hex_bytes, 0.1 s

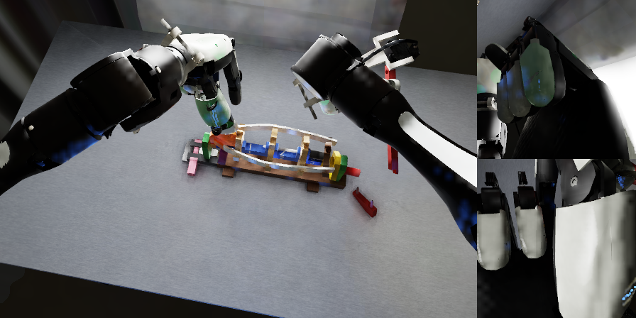R 258 540 366, 88 43 -17, 29 -79 -54, 8, tips 39 90 66, 42 59 73, 24 77 -1, 40 74 -13, 55 71 -26. L -10 509 305, 63 74 -23, 13 19 97, 39, tips 19 -103 84, 22 -41 90, 15 -74 14, 32 -73 3, 49 -72 -7. Camera 750, 0 92 40, 100 0 0

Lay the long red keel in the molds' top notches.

7958387A586D69A8CEFFF80080080080080080080080080080080080080080080075582987788D716786BA580280E7FD8017F47FC800800800800800800800800800
